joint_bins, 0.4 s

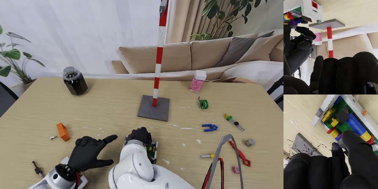R joints -74 -80 28 -95 -111 30 67, 381 -11 52, 1 -1 -100, -99 15 -1, 13, tips 15 -138 198, 21 -149 187, -4 -128 129, 4 -129 100, 23 -132 101. L joints 112 -51 -69 -100 72 -7 37, 348 121 112, 23 -73 -65, 86 -16 48, 67, tips -40 116 201, -23 200 197, -21 139 96, -6 135 87, 10 128 81. Camera 161 -12 621, 68 1 -74, 0 -100 -1

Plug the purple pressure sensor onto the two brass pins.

127 128 128 132 129 130 123 0 128 128 128 128 128 128 128 128 128 128 128 128 128 128 128 128 128 128 128 128 128 128 189 128 128 128 128 128 128 128 128 128 128 128 128 128 128 128
